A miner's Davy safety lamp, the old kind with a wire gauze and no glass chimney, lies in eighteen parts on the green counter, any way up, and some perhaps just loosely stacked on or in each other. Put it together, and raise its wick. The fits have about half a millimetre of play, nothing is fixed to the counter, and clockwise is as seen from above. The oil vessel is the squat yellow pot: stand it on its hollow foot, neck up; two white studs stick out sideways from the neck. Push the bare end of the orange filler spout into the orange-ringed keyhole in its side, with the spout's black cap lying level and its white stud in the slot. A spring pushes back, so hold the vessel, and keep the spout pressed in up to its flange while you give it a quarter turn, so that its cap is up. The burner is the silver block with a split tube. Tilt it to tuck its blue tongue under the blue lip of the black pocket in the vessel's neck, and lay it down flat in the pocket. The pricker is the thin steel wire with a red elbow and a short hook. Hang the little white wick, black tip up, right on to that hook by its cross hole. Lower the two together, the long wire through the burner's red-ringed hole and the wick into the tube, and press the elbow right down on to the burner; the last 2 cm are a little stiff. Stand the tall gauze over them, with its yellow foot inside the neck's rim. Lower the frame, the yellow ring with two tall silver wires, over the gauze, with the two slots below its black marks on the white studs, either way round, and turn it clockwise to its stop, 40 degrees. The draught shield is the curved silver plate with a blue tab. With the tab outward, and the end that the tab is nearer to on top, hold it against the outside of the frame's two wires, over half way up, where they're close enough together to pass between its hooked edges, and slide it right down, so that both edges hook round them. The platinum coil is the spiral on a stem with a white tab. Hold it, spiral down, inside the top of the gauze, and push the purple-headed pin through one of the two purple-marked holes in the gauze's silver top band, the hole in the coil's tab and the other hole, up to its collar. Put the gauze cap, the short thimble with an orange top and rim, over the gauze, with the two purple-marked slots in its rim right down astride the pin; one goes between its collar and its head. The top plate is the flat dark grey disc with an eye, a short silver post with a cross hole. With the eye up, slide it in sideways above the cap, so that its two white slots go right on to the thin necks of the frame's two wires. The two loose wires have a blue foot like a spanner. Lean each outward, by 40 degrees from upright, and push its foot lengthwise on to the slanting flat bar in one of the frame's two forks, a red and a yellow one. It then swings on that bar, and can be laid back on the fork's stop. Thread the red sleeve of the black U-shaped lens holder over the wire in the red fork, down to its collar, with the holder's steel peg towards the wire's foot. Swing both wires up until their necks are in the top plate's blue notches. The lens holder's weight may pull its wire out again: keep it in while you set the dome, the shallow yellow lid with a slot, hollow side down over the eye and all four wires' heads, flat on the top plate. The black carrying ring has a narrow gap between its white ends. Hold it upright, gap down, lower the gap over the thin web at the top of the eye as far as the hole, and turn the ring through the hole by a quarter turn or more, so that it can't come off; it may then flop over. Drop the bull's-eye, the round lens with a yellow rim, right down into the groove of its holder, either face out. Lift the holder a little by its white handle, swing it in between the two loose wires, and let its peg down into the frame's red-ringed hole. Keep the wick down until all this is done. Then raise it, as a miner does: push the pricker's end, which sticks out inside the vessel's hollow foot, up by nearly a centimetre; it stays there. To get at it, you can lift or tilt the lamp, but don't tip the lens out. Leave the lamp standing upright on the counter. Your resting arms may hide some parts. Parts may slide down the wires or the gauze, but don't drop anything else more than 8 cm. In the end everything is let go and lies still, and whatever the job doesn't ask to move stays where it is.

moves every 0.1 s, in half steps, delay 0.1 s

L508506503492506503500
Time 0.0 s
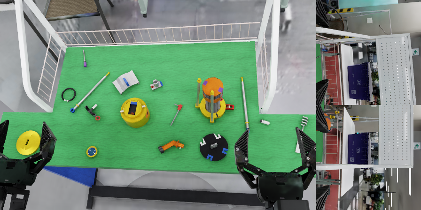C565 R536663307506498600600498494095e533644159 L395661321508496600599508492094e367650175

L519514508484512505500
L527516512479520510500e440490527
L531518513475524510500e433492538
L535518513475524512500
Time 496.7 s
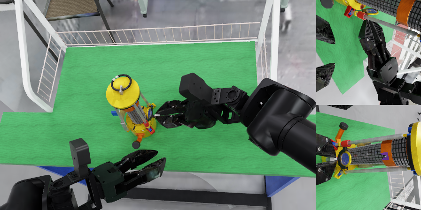C565 R468697324417555515521506597006e561618250 L475691296578542547563448442040e348656227

R496498504500494500495
R496496504500492500495
R498496504500492500495
R498496504500494502495
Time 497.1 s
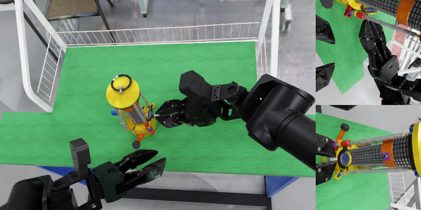C565 R468697324417555510516506598007e559618252 L475691296578542547563448442040e348656227

R498496504500494502495
R496496504500494500495
R496498504500494500495
R498496504500494500495
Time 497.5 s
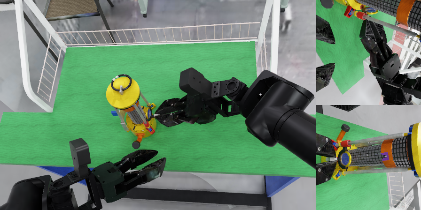C565 R468697324416554507513507599007e558619254 L475691296578542547563448442040e348656227

R498496504500494500495
R496496504502492502495
R496496504502492502495
R498498504500494500495
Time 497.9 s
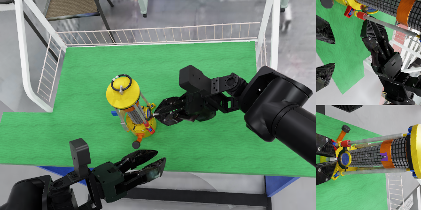C565 R467697325416554503507506600007e556619255 L475691296578542547563448442040e348656227

R498498502500494500495
R498496502
hold
hold
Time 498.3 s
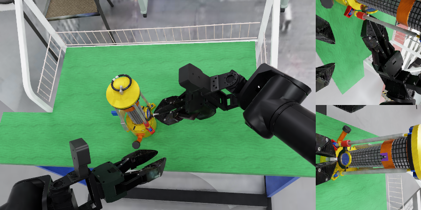C565 R467697325416554501505506600007e555620256 L475691296578542547563448442040e348656227

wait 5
R500502500
hold
R500504500500498500495
R500504500
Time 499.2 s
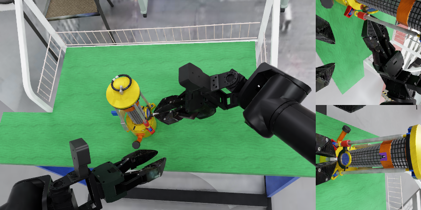C565 R467697325416554500504506600007e554620257 L475691296578542547563448442040e348656227

R500506500498498500495
R500508498
R500508498
R500508498
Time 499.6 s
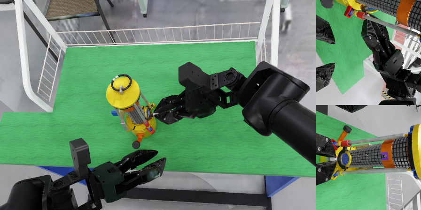C565 R467698325416554499503506600007e553620257 L475691296578542547563448442040e348656227

R500506498
R500504498
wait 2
R500502498500500500514
R500502500500500500509
